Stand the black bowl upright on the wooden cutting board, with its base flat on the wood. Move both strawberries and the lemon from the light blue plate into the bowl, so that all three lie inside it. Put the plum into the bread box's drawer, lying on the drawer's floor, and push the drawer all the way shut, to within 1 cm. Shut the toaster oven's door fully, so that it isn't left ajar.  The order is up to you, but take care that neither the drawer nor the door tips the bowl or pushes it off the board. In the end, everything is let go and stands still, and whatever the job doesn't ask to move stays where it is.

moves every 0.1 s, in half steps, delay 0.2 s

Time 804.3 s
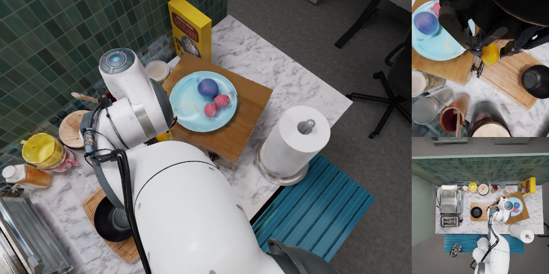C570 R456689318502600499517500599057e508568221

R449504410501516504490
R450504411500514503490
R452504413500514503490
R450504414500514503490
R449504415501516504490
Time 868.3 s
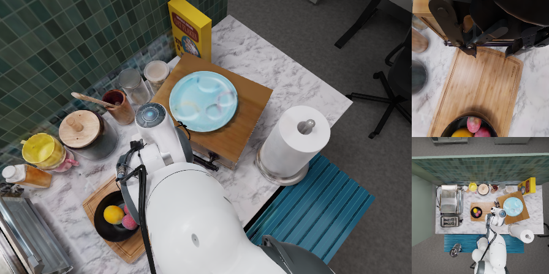C570 R465715306500600501412500547086e507569221

R501390439
R504416445
R508454455
R510480462
R510494467
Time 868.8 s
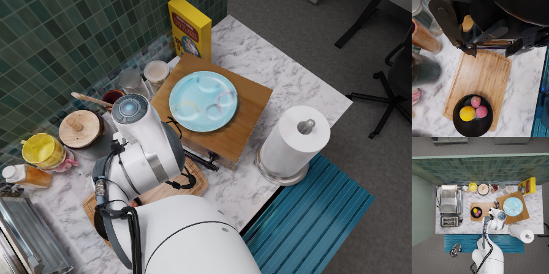C570 R462694300500600502411499546086e513564206

R507498470
R507498473
R506494477
R503494483
R501494490
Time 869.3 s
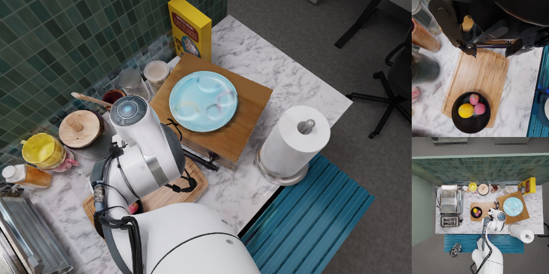C570 R463694298501600501412500547086e514564204

R500496494
hold
hold
R500502503
R500502506
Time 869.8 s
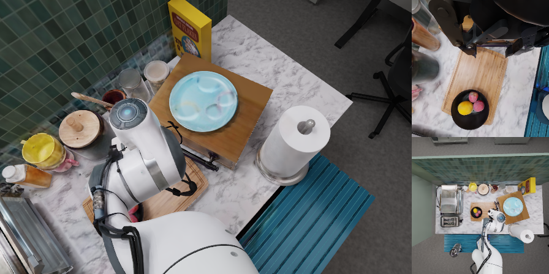C570 R463692295500600500412500547086e515564201

R499502504
R499502504
R499502504
R499502504
R499502504
R499502504
R497502503
R497502503
R497502503
R499502504
R499502504
R499500504
R499500504
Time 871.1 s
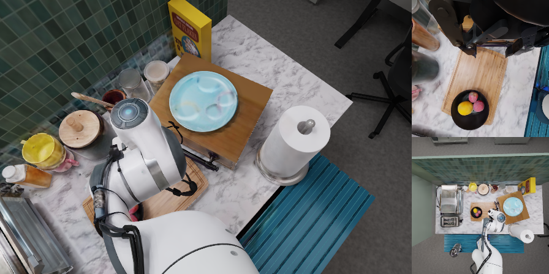C570 R464693295500600500412500547086e515564202

hold
hold
hold
hold
hold
